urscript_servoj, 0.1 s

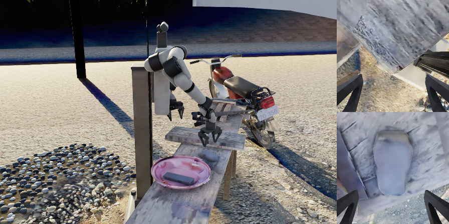R joints -24 90 -62 -122 -42 -5 -45, 302 -309 95, 0 0 -100, 75 66 0, 84. L joints 5 83 -81 -145 5 34 19, 121 91 85, 21 -38 -90, -89 -46 -1, 79. Torso joints 709. Base. Camera 74 -1857 845, 0 94 -34, 100 0 0
servoj([-0.4229, 1.5644, -1.0805, -2.1318, -0.7334, -0.0902, -0.7940]) # right
rq_move(17) # right
servoj([0.0806, 1.4559, -1.4163, -2.5292, 0.0844, 0.5999, 0.3379]) # left
rq_move(31) # left
set_torso([0.709])
set_base([0.000, 0.000, 0.0000])

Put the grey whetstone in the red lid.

servoj([-0.4206, 1.5565, -1.0796, -2.1307, -0.7334, -0.0858, -0.7979]) # right
rq_move(13) # right
servoj([0.1547, 1.4718, -1.3677, -2.5559, 0.0642, 0.6117, 0.3385]) # left
rq_move(29) # left
set_base([0.000, 0.000, 0.0001])
